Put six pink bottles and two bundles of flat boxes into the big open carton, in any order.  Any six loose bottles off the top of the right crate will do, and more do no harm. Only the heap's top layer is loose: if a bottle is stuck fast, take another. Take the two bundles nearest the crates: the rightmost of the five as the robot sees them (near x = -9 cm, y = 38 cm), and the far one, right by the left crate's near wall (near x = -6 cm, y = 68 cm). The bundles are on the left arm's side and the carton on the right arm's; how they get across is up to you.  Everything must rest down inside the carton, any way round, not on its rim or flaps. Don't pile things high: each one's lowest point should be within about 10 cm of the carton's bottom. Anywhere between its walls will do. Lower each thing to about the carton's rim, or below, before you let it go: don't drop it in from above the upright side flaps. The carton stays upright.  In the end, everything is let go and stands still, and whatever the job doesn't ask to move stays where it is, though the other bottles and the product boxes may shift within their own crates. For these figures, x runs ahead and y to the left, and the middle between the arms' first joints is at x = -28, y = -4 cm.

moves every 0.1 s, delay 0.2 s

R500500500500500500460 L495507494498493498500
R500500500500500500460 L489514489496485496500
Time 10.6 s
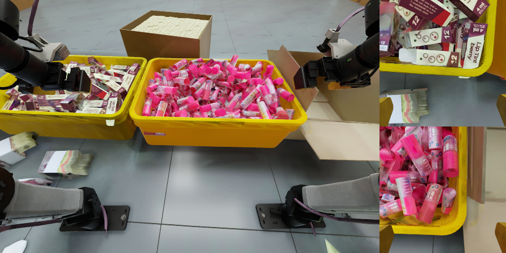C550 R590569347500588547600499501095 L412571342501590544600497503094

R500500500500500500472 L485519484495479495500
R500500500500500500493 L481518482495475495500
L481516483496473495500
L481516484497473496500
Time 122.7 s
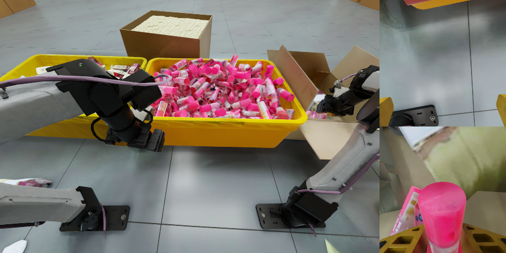C550 R653626377516591538592501461029 L462600314503599516599500483094

R503495503
R502496502
R502498501
hold
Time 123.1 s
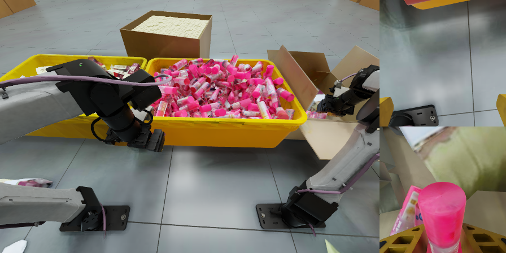C550 R653626377516591539592501461029 L462600314503599516599500483094

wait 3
R501477496501501499521
R502454490501502499521
R491437484500501499513
R478428478500500500500
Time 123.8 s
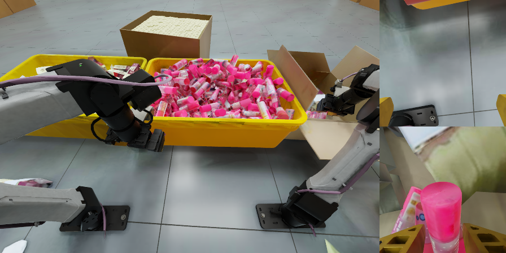C550 R654623378516591539592500461048 L462600314503599516599500483094

R463427474498498500500
R455430474497498501500
R450437476496497501500
R448444475495496502500
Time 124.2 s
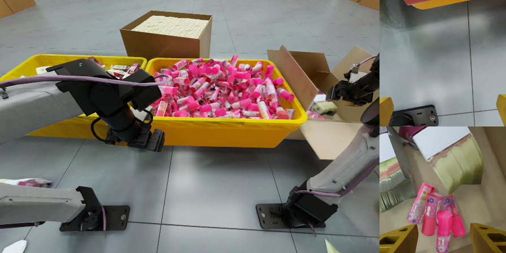C550 R651604374518590541592500461048 L462600314503599516599500483094

R450450472494496502500
R452452471494496502500
R451458471495496501500
R451462471495495501500
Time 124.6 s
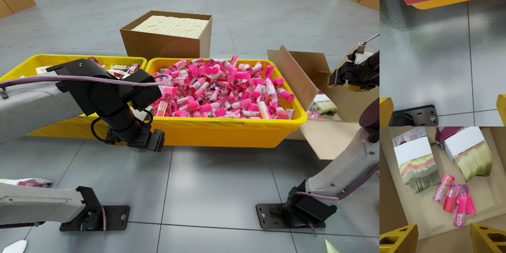C550 R636584371515590541594500467048 L462600314503599516599500483094

R451470471495494501500
R453474473496494500500
R454478474496493500500
R467484478496496500500
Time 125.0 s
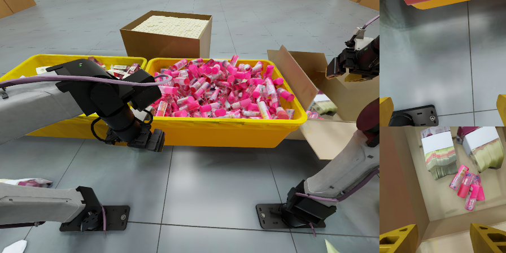C550 R621573366511591540597500474048 L462600314503599516599500483094

R468487479497495499500
R465489479497494499500
R459490478497492499500
R454493477497490499500
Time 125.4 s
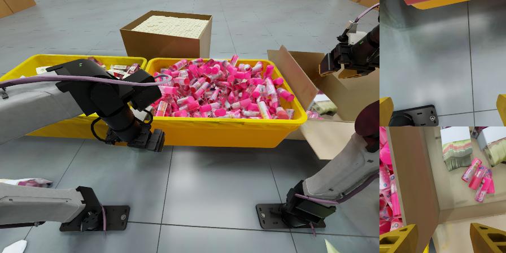C550 R612569364508592539598500480048 L462600314503599516599500483094

R455498476497490499500
R459501478496490499500
R461503480497490499500
R465505482497490498500
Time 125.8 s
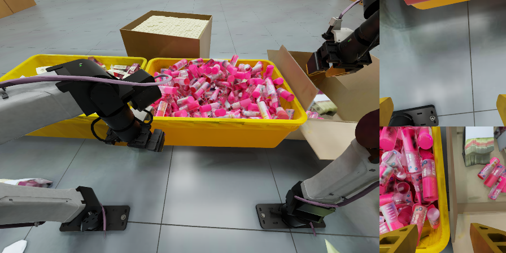C550 R595567359503592539600499495048 L462600314503599516599500483094

R468507482497491498500
R474504485498493498500
R485502488499496498500
R489502490500497498500
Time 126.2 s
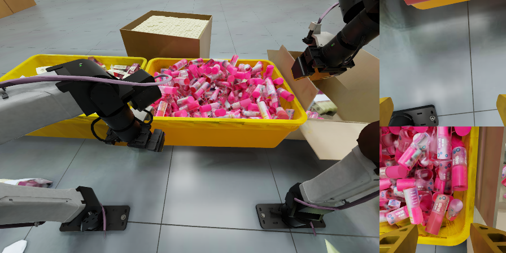C550 R585568356498593537600500506048 L462600314503599516599500483094

R491503490499498498500
R490503490499497499500
R490502491500497499500
R491502490500497499500
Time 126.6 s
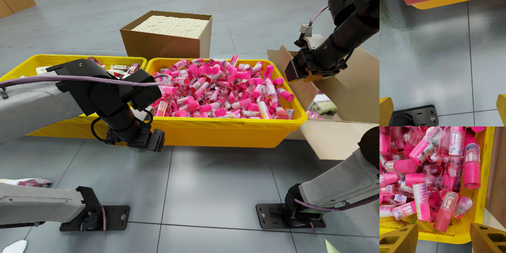C550 R580569355497593536599499511048 L462600314503599516599500483094

R491501491500497499500
R491501491500497499500
R493501492
R495501492
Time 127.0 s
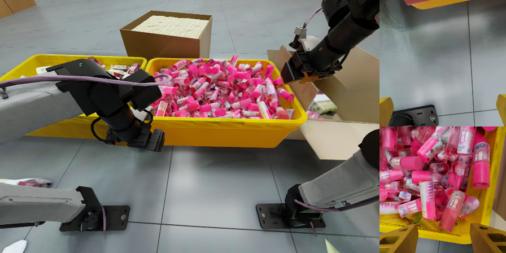C550 R577570354496593535599499514048 L462600314503599516599500483094

R498500492
R500500492
R500500492
R500500493
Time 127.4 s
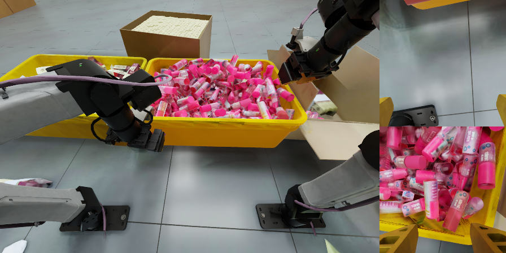C550 R576570354495594535599499515048 L462600314503599516599500483094

R500500493
R500499494
R501499497
hold
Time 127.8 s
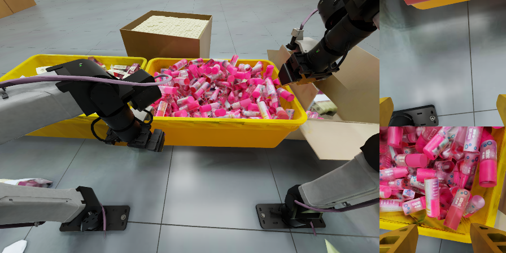C550 R575570352495593535599499515048 L462600314503599516599500483094

hold
hold
hold
hold
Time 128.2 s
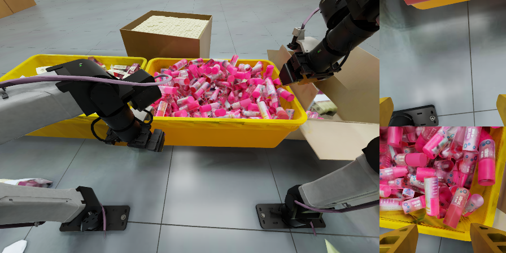C550 R576570352496593536599499515048 L462600314503599516599500483094

R495514506495500500500
R490527512491500500500
R487533515489500500500
R487539519487501499500
R487539520487502499500
R489535518489502499500
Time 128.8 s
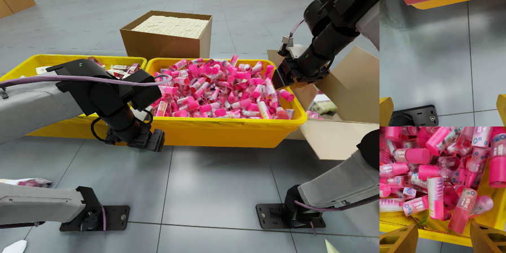C550 R572577354496596528599500516048 L462600314503599516599500483094

R492537514492502499500
R495536510495502499500
R496532508497502500500
R497526510
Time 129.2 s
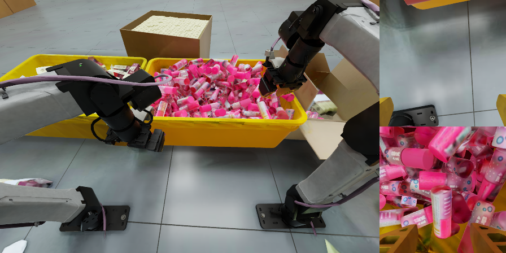C550 R569588359497599517599500516048 L462600314503599516599500483094

R498516510
R498515508
R498514506
R498516503
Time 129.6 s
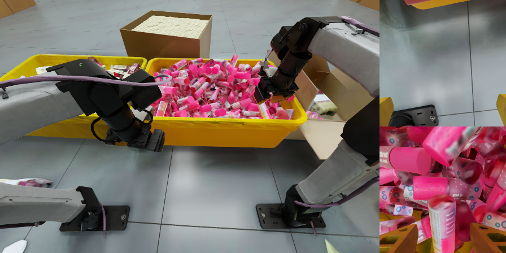C550 R568596360497599516599500514048 L462600314503599516599500483094

R499514502
R499512502
R499510502
R499509502
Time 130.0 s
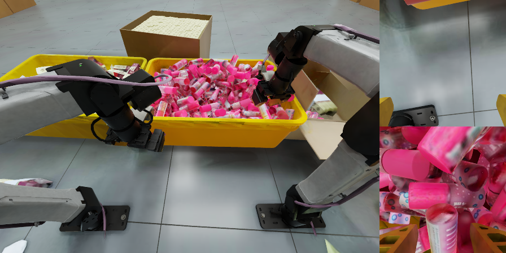C550 R568600361498599515599500514048 L462600314503599516599500483094

R499507501
R499504501
hold
hold
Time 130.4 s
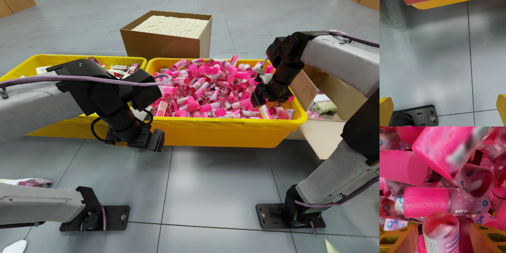C550 R568603361498599515599500514048 L462600314503599516599500483094

hold
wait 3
R499500499499500500494
R499500499499500500494
R500500499499500500489
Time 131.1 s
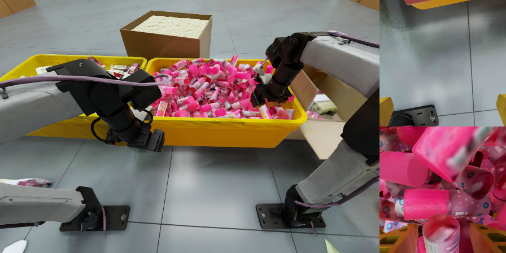C550 R568603361497599516599500514047 L462600314503599516599500483094

R500500499499500500489
R500500499499500500489
R500500500499500500489
R500500501500500500489
